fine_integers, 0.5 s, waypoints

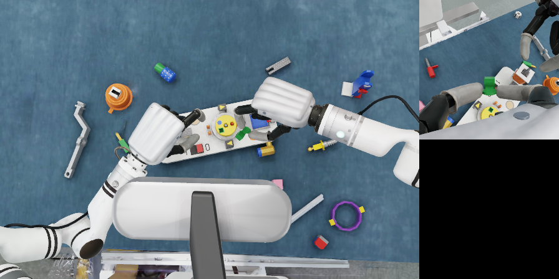R 349 -30 268, -45 60 -66, 63 74 24, 14, tips 0 97 120, -16 111 149, -14 79 81, -30 80 71, -46 83 61. L 355 66 251, 16 -82 -55, 72 -29 64, 32, tips 0 89 126, 20 119 148, 18 80 82, 34 81 71, 54 79 71. Camera 199 41 1120, 15 0 -99, 1 -100 0
34880,-3020,26845,-6966,-22685,-6355,1428,-26,9675,11952,-1632,11092,14864,-1392,7916,8084,-3031,7974,7061,-4588,8310,6106,35528,6570,25096,19547,9445,-2891,3204,36,8928,12566,2035,11947,14752,1796,7963,8153,3351,8081,7062,5429,7901,7077

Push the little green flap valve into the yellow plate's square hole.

35101,-4302,26773,-7314,-21226,-6025,0,-29,9668,11968,-1632,11080,14860,-1392,7917,8083,-3031,7974,7061,-4592,8307,6114,35519,6546,25097,19561,9444,-2888,3786,15,8990,12480,2035,11946,14752,1796,7963,8152,3351,8081,7062,5429,7901,7076
